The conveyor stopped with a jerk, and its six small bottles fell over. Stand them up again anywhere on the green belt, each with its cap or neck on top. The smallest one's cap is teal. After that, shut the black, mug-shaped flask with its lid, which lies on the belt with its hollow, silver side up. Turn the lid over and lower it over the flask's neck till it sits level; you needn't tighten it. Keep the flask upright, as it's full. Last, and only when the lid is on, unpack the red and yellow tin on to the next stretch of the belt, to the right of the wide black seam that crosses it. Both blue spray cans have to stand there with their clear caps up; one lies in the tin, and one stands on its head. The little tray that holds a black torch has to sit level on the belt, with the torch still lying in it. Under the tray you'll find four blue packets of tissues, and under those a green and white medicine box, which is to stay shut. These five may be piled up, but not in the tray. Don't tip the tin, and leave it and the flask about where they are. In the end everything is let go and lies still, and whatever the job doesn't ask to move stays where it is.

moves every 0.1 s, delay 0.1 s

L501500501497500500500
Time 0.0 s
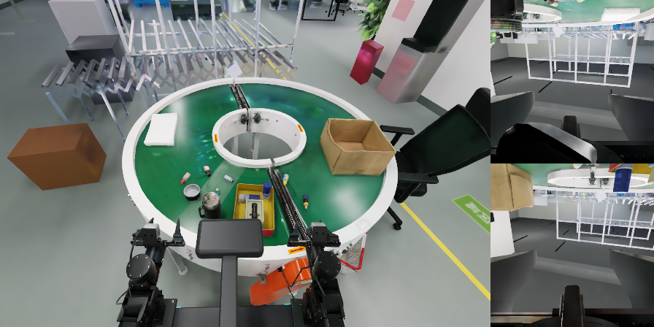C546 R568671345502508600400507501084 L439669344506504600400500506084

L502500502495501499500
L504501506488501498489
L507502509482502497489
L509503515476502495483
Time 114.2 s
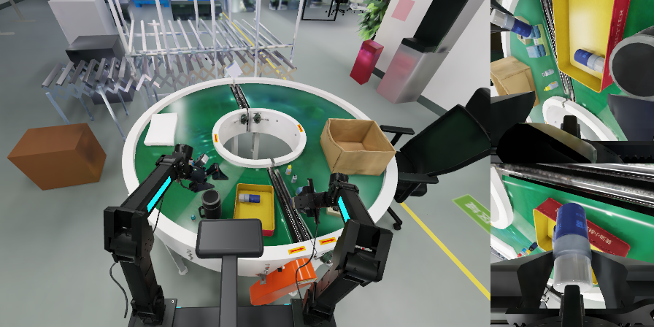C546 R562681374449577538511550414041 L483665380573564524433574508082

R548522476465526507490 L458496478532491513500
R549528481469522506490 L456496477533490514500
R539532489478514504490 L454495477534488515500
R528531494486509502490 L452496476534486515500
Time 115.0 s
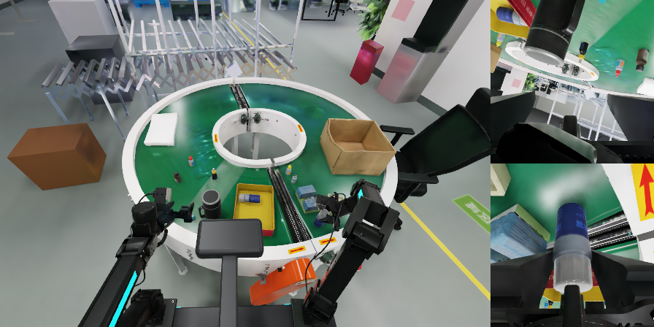C546 R589700369455588517474505404041 L450669358532542585406526522082

R498502497 L461494480527482513500
R498502497 L468494484523485511500
R498502496 L479494489516490507500
R498502496 L486494492511493505500
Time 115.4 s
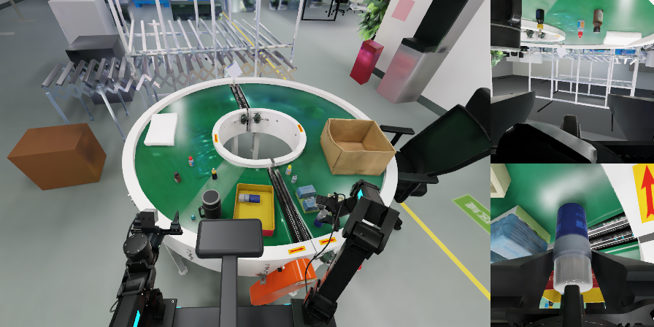C546 R589700369455588517474505404041 L436670351508518598400506507082

R498502497 L493494496507496503500
R499501498 L497495498504498501500
R499500498 L499496499
L500496499
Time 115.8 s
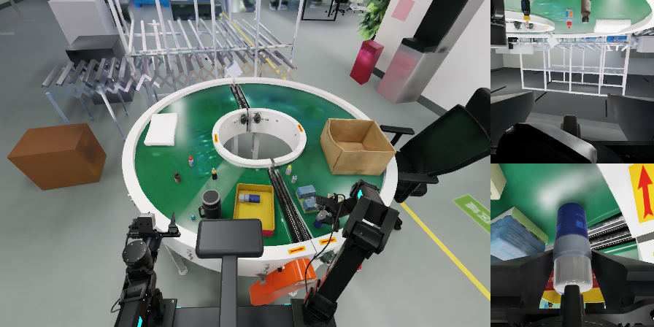C546 R589701368454588515473503404041 L434670350503512599400502502082

L500496499
L500497499
L500498499
hold
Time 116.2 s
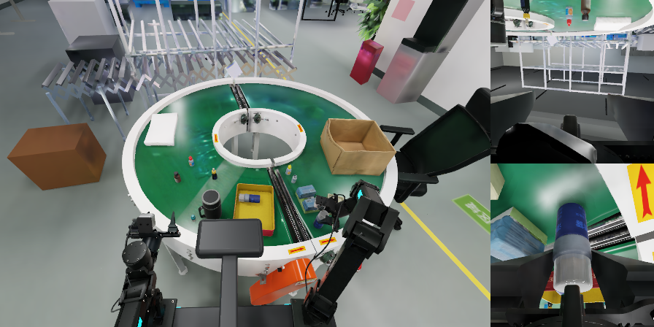C546 R588701368454588515473503404041 L434669350502511599400502502082

hold
hold
hold
R500504500
R500508500
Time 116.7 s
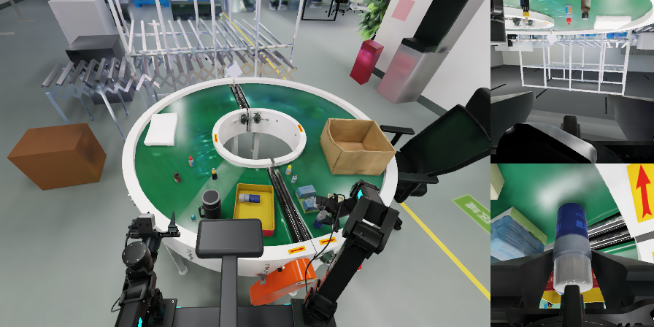C546 R588701368454588515473502404041 L434668350502510599400502502082

R501510501
R501510502
R501506502
R501504502
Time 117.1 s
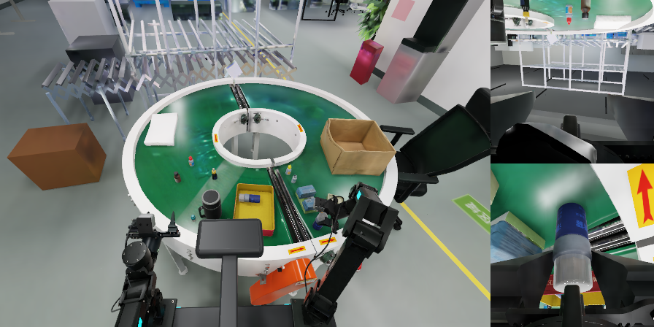C546 R588703367454588515473502404041 L434668350502510599400502502082

R501504502500499500523
R501504502500499500522
R501503502500500500516
R501501502
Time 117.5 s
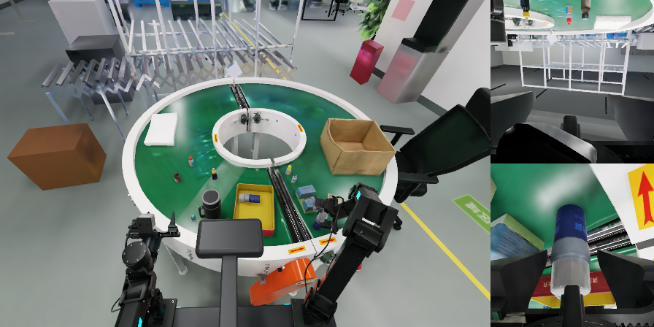C546 R588704367453587514473501404059 L434669350502510599400502502082

R501500502
hold
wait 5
R503494499
R506489497
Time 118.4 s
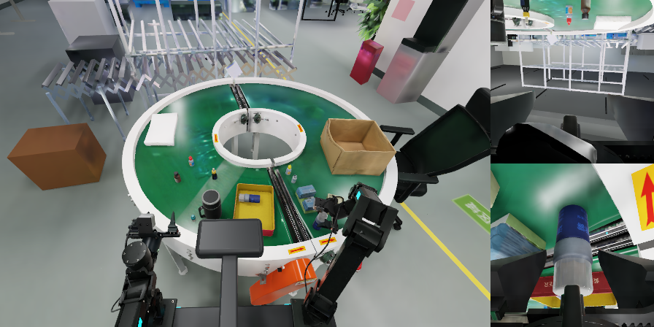C546 R588704368454588515474502404061 L434669350502510599400502502082

R511478494
R514469492500500499500
R506462494498499496500
R497460497496499493500
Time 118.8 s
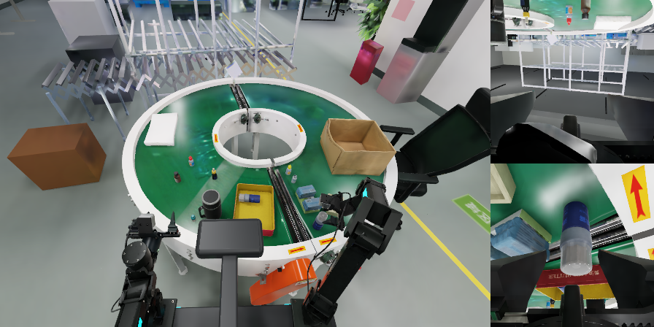C546 R593695368455588516473503404061 L434669350502510599400502502082

R479468504492497492500
R468476509489496492500
R450489517486493490500
R441498522485492487500
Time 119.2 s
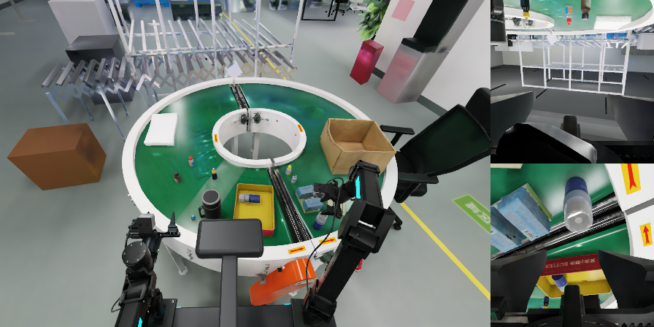C546 R584684371465594506479499402061 L434669350502510599400502502082

R434507525487492485500
R436511525490494483500
R438513526496496482500
R438515526500496481500
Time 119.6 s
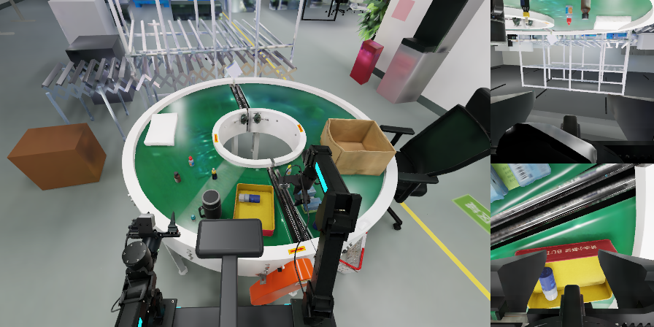C546 R557686381485598490491489401061 L434669350502510599400502502082

R437517528506498481500
R437519529509499482500
R440520529513501484500
R444522528515502486500
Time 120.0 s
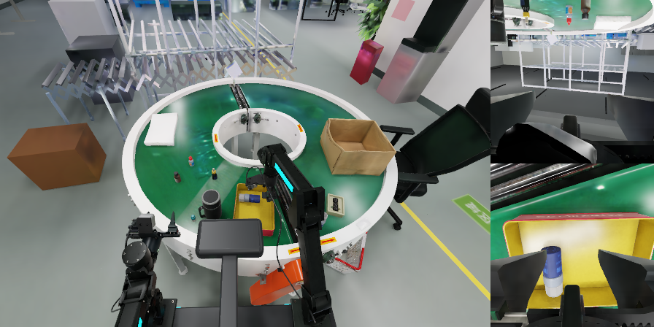C546 R531693390508600498497498400061 L434669350502510599400502502082

R458523525514503490500
R470523521512503493500
R487519515508503496500
R498516511505502498500
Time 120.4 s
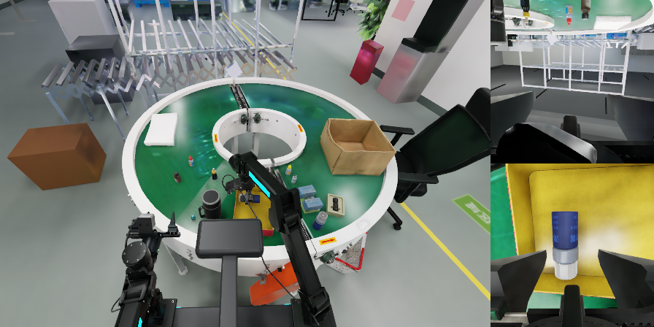C546 R515701396519597513497513401061 L434669350502510599400502502082

R502509507
R502505504
R502502503
R502502502
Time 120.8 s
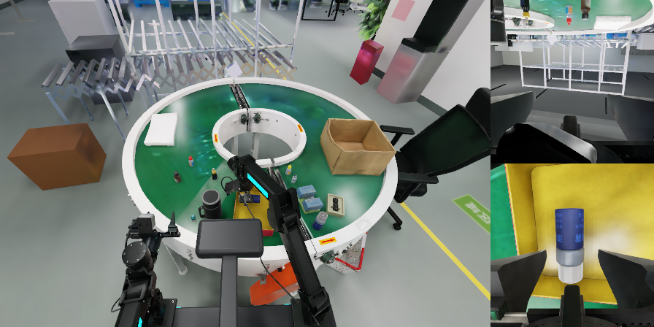C546 R514704397520597515496516401061 L434669350502510599400502502082

R502502503
R502501502
hold
hold
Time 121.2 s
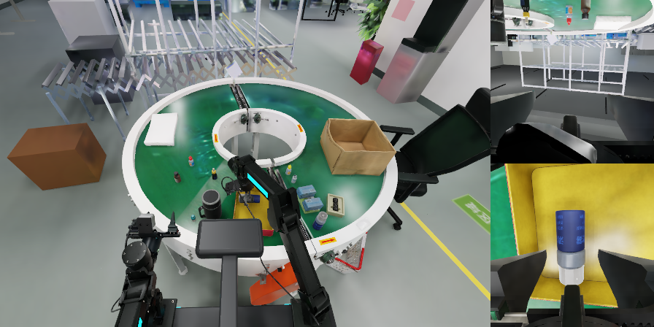C546 R515704398521597515496516401061 L434669350502510599400502502082

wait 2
R501504501
R501509502
R502518504500499500500
R503525506
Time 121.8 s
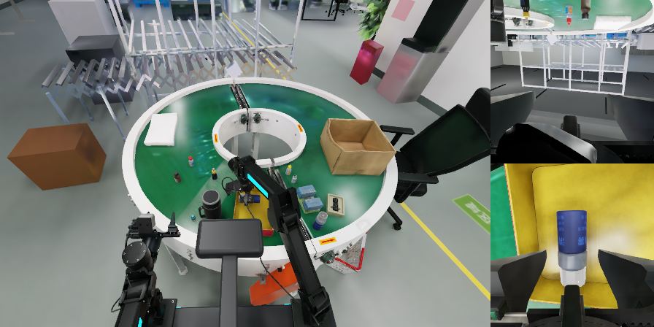C546 R515706399520597516495517402061 L434669350502510599400502502082

R503522505
R501515503500498500500
R499506501500498500464
R499503500500498500464
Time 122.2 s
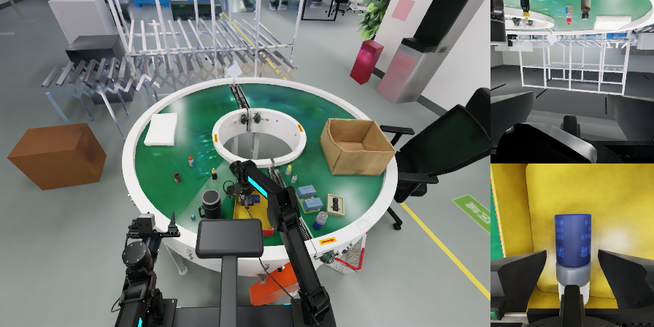C546 R516713400520597516496517402055 L434669350502510599400502502082

R500502499499499500476
R500502499499499500486
R500502499499499500486
R500502499499499500486
